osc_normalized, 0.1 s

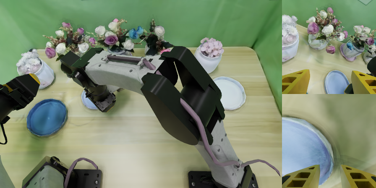R 256 151 29, 8 7 -99, -69 -72 -11, 24. L 240 326 198, 93 -17 -34, 2 -87 49, 51. Camera -5 6 584, 48 2 -88, 2 -100 -1

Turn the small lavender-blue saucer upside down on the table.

[-0.001, 0.000, -0.002, 0.000, -0.001, 0.006, 0.49, 0.000, 0.000, 0.000, 0.000, 0.000, 0.000, -0.09]
